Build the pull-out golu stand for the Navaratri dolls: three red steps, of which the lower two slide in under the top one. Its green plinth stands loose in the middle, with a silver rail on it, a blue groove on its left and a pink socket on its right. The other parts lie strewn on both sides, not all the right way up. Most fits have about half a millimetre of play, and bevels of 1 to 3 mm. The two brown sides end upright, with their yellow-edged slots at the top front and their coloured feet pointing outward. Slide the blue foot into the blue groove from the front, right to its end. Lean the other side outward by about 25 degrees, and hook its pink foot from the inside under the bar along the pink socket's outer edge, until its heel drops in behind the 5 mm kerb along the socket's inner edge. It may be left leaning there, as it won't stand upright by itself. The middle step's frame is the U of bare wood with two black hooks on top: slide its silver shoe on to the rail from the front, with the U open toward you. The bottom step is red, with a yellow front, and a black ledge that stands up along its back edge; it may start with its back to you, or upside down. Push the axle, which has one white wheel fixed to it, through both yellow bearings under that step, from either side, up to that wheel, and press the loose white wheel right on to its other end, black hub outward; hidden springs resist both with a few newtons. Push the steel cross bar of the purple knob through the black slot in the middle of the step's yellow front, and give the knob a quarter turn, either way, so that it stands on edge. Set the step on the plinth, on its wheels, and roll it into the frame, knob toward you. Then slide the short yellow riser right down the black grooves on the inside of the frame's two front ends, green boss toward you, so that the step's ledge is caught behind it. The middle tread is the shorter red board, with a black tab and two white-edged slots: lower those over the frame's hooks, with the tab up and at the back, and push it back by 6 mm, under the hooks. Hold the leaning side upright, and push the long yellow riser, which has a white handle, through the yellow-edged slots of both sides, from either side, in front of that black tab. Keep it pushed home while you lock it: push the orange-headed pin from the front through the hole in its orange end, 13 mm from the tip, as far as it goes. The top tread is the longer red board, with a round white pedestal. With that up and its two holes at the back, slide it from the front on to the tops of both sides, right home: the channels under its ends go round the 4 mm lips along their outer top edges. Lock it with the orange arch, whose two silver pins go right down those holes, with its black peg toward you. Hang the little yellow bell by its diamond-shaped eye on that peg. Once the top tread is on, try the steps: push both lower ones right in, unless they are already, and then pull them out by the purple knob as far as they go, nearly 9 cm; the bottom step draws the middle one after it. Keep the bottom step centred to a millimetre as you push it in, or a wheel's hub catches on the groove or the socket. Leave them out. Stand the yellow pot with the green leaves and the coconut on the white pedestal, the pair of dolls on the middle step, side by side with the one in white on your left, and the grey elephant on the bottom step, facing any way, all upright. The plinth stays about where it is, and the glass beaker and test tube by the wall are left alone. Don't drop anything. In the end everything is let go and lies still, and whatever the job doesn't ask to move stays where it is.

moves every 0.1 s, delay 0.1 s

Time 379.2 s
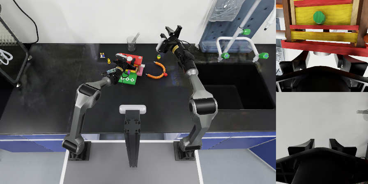C561 R545662436467502594459590484036 L494724442543518588410502544057

R515510517497510502500 L498493496
R515512516496510501500 L496488492
R511508513497508500500 L495486491
R510511511496507500500 L494483489
